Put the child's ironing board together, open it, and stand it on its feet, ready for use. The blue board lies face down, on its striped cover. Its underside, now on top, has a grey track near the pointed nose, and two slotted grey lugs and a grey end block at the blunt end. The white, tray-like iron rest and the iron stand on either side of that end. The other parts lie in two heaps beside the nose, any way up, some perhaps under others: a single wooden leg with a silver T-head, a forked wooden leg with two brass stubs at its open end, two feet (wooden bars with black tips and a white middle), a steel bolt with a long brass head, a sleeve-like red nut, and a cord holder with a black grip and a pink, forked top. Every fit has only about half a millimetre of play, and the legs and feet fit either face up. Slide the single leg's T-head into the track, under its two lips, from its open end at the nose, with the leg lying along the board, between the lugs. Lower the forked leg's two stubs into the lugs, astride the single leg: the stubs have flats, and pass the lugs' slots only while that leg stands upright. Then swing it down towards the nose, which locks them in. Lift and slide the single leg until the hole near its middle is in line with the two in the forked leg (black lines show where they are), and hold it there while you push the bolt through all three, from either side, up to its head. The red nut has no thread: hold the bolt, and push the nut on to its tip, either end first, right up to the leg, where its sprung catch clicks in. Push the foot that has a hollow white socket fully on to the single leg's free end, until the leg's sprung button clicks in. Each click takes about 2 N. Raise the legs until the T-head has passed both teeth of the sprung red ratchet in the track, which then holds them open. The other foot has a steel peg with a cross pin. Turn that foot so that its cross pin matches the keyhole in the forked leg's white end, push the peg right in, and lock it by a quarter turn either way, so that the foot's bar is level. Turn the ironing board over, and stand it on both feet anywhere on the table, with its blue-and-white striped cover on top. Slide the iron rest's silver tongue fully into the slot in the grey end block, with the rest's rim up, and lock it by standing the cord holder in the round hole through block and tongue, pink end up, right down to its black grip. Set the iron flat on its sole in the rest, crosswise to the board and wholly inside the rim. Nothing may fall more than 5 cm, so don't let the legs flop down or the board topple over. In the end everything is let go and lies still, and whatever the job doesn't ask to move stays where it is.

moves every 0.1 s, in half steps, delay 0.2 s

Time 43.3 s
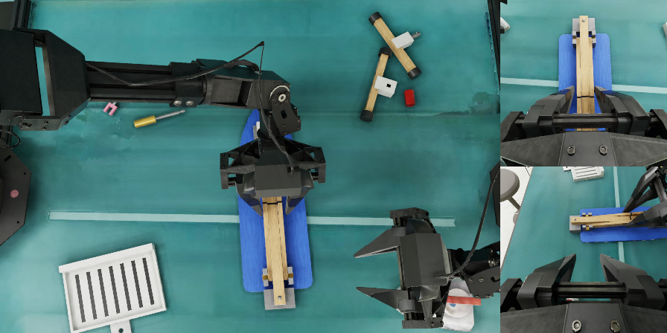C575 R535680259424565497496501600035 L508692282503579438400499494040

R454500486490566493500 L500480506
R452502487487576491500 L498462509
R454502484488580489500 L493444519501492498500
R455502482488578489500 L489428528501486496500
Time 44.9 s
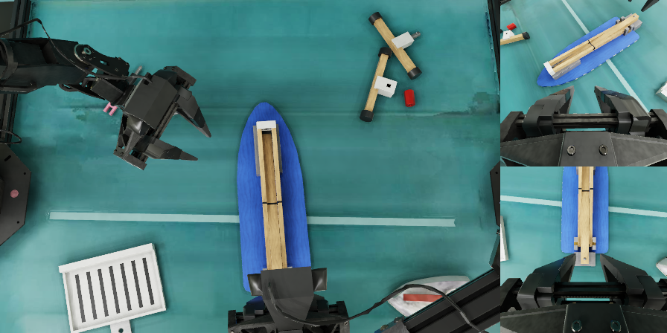C575 R511685252497583556600498510035 L478680307571564472458508410032

R491482496497502505500 L407516559485420492500
R491484498497502505500 L409520554486426494500
R493486498 L426520540487442498500
R496488499 L443520527489458499500
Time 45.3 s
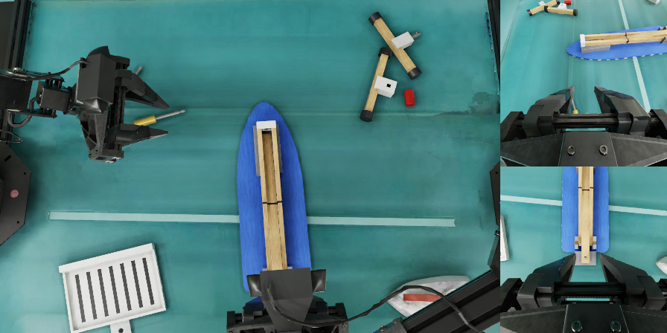C575 R510685252497583555600498509035 L464680318582557506504505400032

R498490499 L464516513492478500500
R498488499 L478516502495490504500
R498490499 L484516496497496503500
R498492499 L488516495
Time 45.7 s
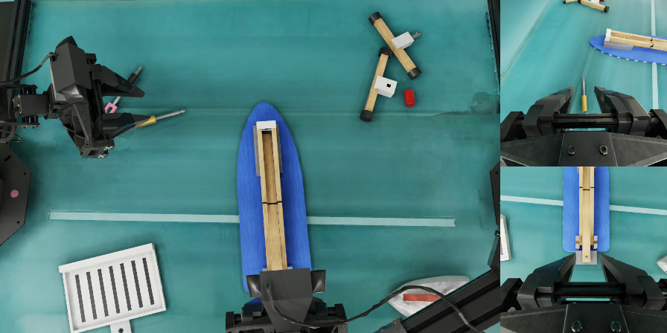C575 R510685251496583555600499509035 L457681324580555523527500404032

L488516493
L487518491495502506500
L490514493
L493510498
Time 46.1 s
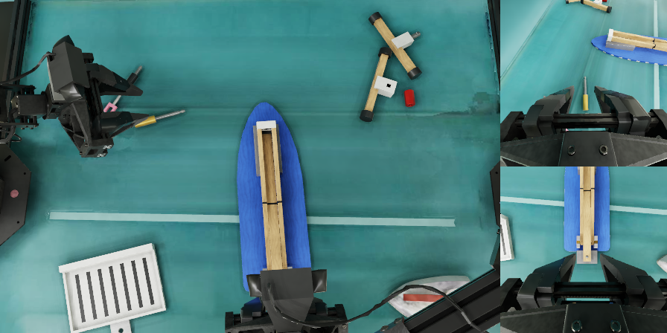C575 R510684251496584555600500509035 L456681324580555523528500404032

L496506499
hold
hold
hold
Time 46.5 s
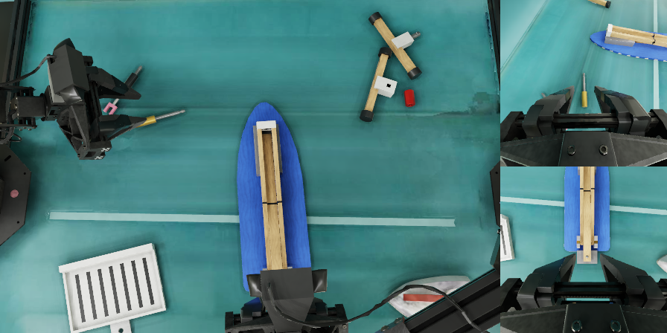C575 R510683251496584555600500508035 L455683323579557522527500404032

hold
R500508500 L500510500499500502500
R500514500 L501516502499500504500
R501528502 L501530502497500511500
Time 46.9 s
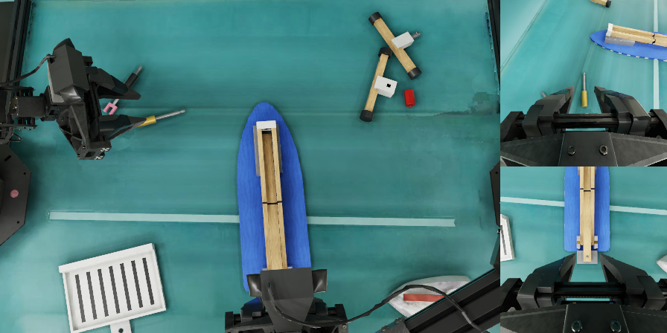C575 R510683251496584555600500508035 L455683323579557522528499404032

R503544503 L503542503496500516500
R506552505 L506546505498502515500
R510560505 L507542502499504511500
R510554507 L509532502
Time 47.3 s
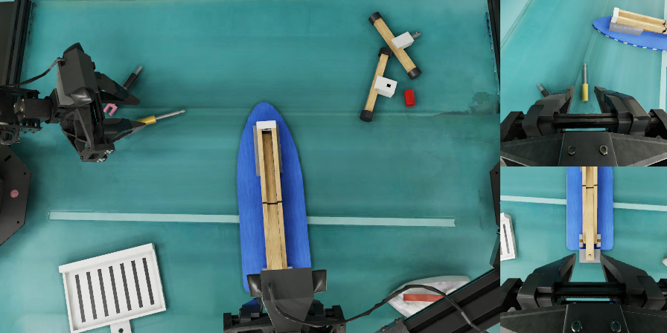C575 R508685251493584553600503508035 L454690323574564521529498404032

R510548507 L511524503
R510540507 L511516503
R510534507 L511508503
R510528507 L511500503
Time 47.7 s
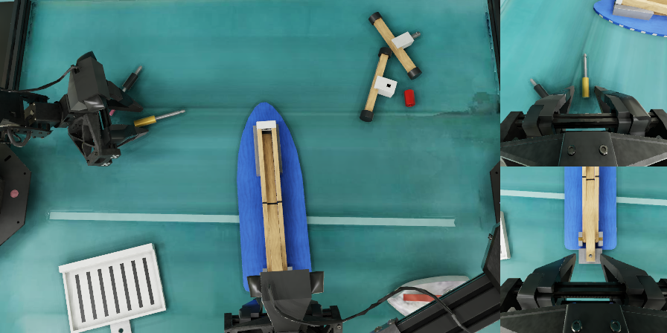C575 R508690251493584553600503508035 L453697323571568520529498404032

R510524507 L509496502
R512524505 L508498500
R510524507 L508498500
R506516505 L506498500
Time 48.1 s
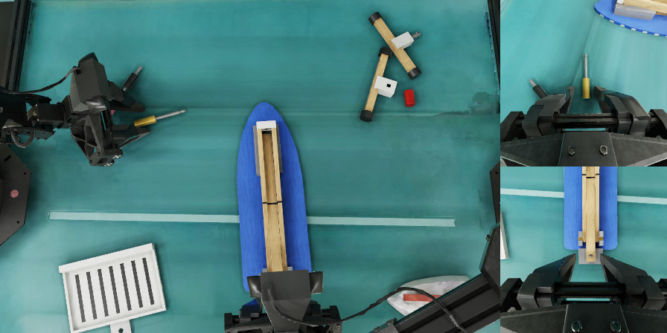C575 R509692251493584553600502508035 L454698324572567520529498404032

R505510503 L506498500
R503506503500502500464
R502504501500500500464 L504498499
R500500500500500500479
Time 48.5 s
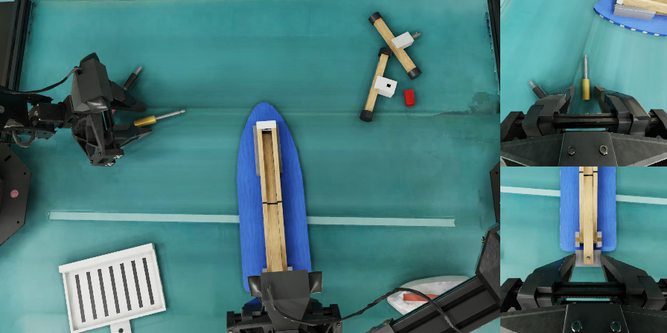C575 R510694251495584554600500508028 L454698324572567520528499404032

R502500499500500500485
R501500502500500500485
R500500500500500500485
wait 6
L500498500500500500467
L500498500500500500467
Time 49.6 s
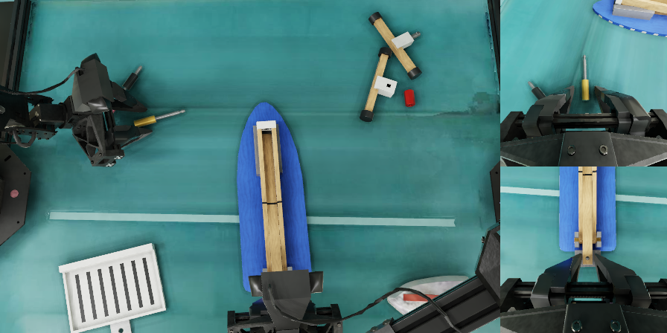C575 R510694251495584555600500508015 L455698324572567520528499404032

L501498502500498500481
L501498502500500500489
L500500500500500500489
L502498501500500500489
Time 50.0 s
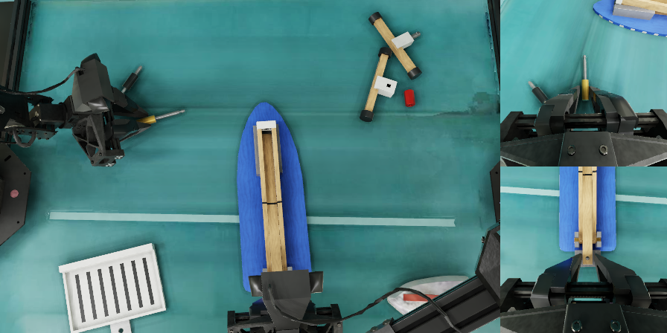C575 R510694251495584555600500508015 L454698324572567520528499404012

hold
hold
L499492498
L499484498498500499490
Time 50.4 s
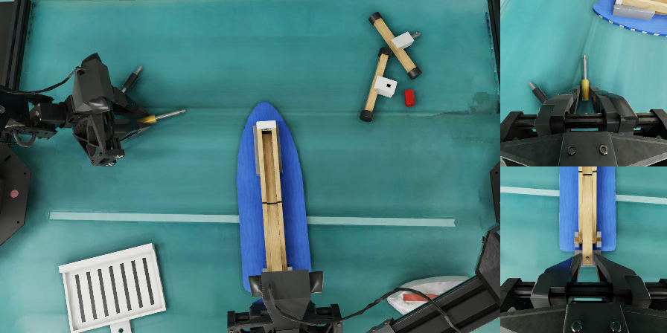C575 R510694251495584555600500508015 L455698324571567520528500404012

R500498500 L499462496496500499490
L499444498
R501496502498500501490 L501442496499504504490
R499492502 L505450490503506510490
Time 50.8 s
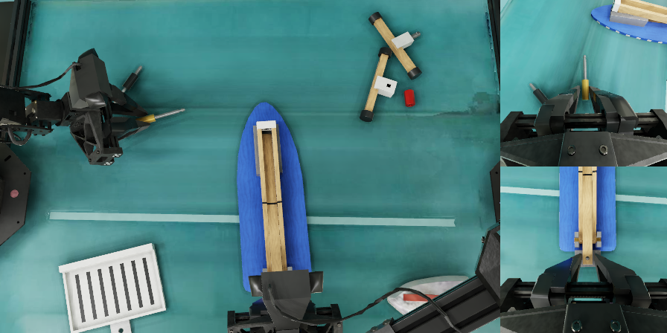C575 R510694251495584555600500508015 L455693323572567518528496404012

R499488502496500499490 L512474476501510516490
R499484502494500500490 L522492460500516521490
R499482502494502500490 L526506455505516524490
R497480503494502502490 L530510454509518522490
